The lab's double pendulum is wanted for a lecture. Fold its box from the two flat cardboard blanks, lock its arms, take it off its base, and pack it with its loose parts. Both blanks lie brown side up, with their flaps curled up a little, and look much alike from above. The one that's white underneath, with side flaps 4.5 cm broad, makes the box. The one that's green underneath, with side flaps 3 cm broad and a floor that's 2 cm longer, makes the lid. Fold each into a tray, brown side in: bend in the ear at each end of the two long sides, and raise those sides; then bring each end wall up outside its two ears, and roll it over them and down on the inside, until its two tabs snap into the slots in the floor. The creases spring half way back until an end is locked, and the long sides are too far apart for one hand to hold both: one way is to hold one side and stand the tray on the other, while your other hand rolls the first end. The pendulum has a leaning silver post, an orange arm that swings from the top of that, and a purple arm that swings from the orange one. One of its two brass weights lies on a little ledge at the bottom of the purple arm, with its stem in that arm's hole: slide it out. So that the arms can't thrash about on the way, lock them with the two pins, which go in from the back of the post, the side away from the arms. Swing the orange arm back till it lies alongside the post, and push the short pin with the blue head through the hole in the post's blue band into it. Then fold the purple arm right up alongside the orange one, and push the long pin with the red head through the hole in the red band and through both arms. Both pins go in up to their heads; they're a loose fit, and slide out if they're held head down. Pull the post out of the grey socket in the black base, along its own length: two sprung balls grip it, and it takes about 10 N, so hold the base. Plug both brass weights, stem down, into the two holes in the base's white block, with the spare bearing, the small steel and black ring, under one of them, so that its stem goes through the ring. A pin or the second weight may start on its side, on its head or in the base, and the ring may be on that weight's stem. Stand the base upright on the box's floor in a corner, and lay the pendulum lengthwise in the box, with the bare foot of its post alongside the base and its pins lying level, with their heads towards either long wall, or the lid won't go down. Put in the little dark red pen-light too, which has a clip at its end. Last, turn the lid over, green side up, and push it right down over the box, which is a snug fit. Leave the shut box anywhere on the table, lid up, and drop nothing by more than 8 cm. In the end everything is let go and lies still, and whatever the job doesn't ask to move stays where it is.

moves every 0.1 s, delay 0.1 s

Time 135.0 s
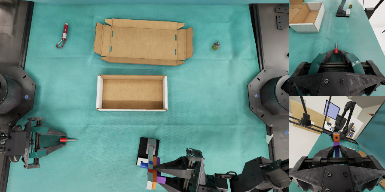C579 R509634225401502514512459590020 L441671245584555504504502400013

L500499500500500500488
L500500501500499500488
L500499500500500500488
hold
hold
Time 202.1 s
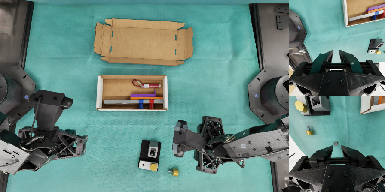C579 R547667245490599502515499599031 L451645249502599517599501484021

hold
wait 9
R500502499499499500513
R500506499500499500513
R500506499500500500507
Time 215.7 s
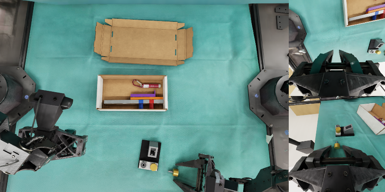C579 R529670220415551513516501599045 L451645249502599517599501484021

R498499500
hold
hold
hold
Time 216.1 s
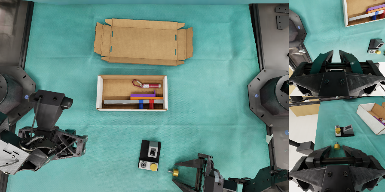C579 R528670221415551513517502599045 L451645249502599517599501484021

hold
R500500500500500500460
R500500500500500500460
R500499500500500500468
R499500500500500500479
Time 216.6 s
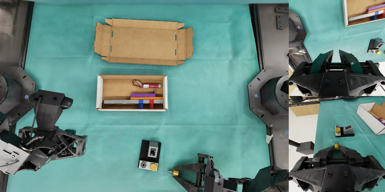C579 R528670221415551513517502599021 L451645249502599517599501484021

R500500500500500500479
R500499500500500500479
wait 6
R499480500503499500490
R498461501506497499490
R496459500515493497490
R495468500523491495490
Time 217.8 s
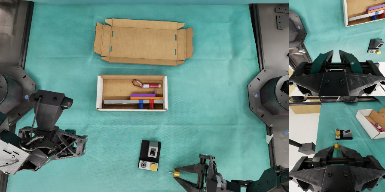C579 R528661221415551515512491599021 L451645249502599517599501484021

R495479501529489492490
R494483501530488491490
R493486501529488489490
R491487501529488488490
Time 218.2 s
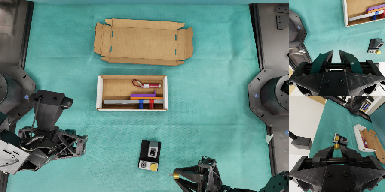C579 R526656221418553522492452587021 L451645249502599517599501484021

R489489501528488486490
R488492501527488485490
R488497501527488484490
R487501502526487482490
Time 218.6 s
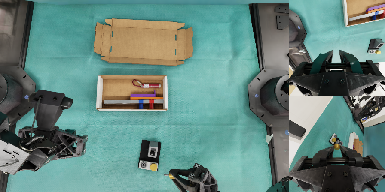C579 R522653221424558530467427560021 L451645249502599517599501484021

R487503501525486481490
R486504502524486480490
R486504501523484479490
R486505500522483478490
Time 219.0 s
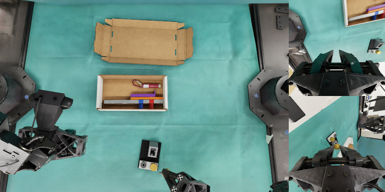C579 R518654222434565537439425525021 L451645249502599517599501484021

R486505501520482478490
R487504500519481478490
R487502500517480478490
R487502499515479477490
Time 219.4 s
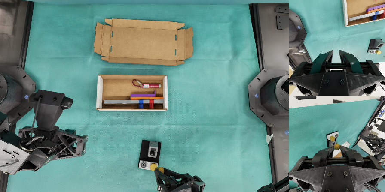C579 R514656223444573540418444488021 L451645249502599517599501484021

R486501499513478477490
R486502500513477477490
R486502499511475478490
R486504500510474477490
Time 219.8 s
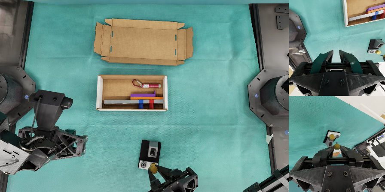C579 R511657224455580540415475454021 L451645249502599517599501484021

R484508500508475478490
R482514500508476479490
R487510499503486487490
R493505498500494495490
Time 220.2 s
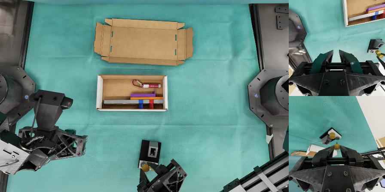C579 R506661226466586538428502431021 L451645249502599517599501484021

R498500497
R499499495
R499500495
R499500495
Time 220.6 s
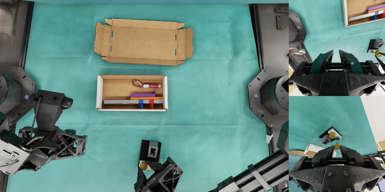C579 R506661226467587537428503430021 L451645249502599517599501484021

R499499496
R500500498
R500499497
R500500497
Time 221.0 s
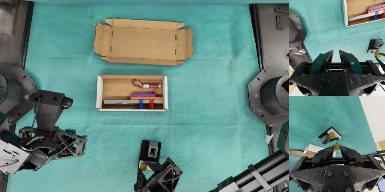C579 R506661225466587536429502430021 L451645249502599517599501484021

R500500497
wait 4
R500503500
R501506500501500499490
R500508502
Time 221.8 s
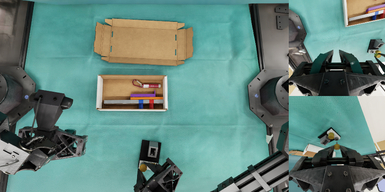C579 R506662225466587536429502429021 L451645249502599517599501484021

R500508501
R501504500
R500502501
hold
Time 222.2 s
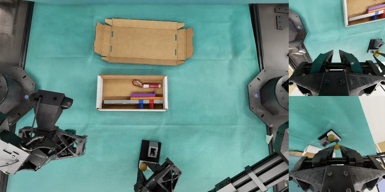C579 R506664225467587537429503429021 L451645249502599517599501484021

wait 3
R500502501
R500503501
R500504501
R501506501
R501503501
R502504501
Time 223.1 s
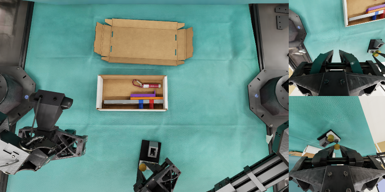C579 R505664225467587537430503429021 L451645249502599517599501484021

R502503501
R502504501
R502506501
R502507501
R502509501
R504511501
R503510502
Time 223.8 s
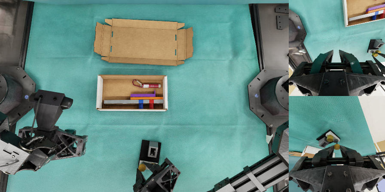C579 R505665224465586537430502429021 L451645249502599517599501484021

R504510503
R504510502
R504510502
R504509502
R504510502501501497490
R504510502
R504510502
R504510502
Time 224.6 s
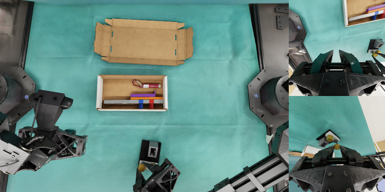C579 R505665224465586537430502429021 L451645249502599517599501484021

R504504502
R504497502
R504493502
R502487501
R500487500
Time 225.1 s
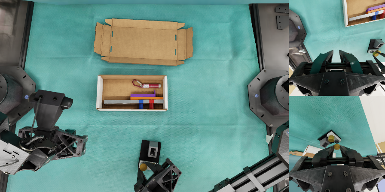C579 R506664225468587538429505430021 L451645249502599517599501484021

R499489499
R498490499
R498490499
R498491499
R498491499
R498492500
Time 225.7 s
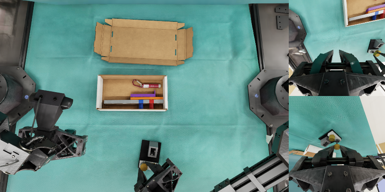C579 R506663225468587538429505430021 L451645249502599517599501484021

R499494500
R499496500
hold
hold
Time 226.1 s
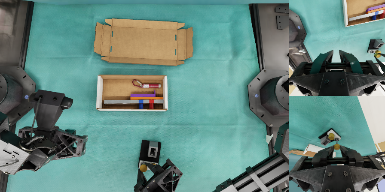C579 R506662225468587538429504430021 L451645249502599517599501484021

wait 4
R499502501
R499505502
R499508502
R500509503
R501509503
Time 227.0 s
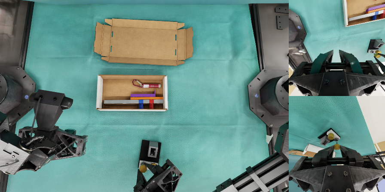C579 R505662224467587536430503429021 L451645249502599517599501484021

R502508504
R502509503
R502509503
R502508503
R502508504
R502506503
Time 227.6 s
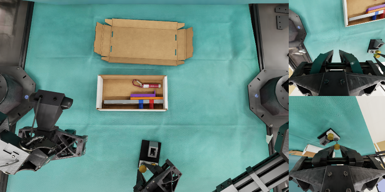C579 R506662224467587537430503429021 L451645249502599517599501484021

R502506502
R501506502
R501503501
hold
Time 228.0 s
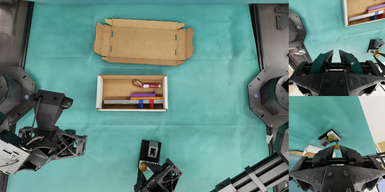C579 R506664225468587537429504429021 L451645249502599517599501484021

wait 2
R500501500
R500503500
R500504501
R499504499
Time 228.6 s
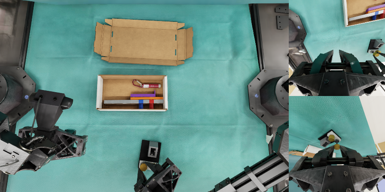C579 R506664225468587537429504429021 L451645249502599517599501484021

R500503500
hold
R500500500
R501501500
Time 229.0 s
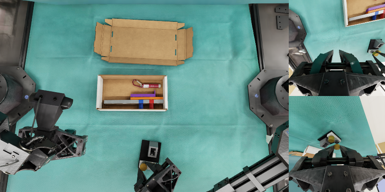C579 R506665225468587537429504429021 L451645249502599517599501484021

R501503499
R500504499
R500505499
R500505500
R500503499
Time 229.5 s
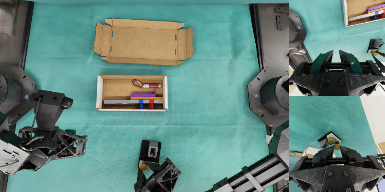C579 R506667225468587537429504429021 L451645249502599517599501484021

hold
hold
hold
hold
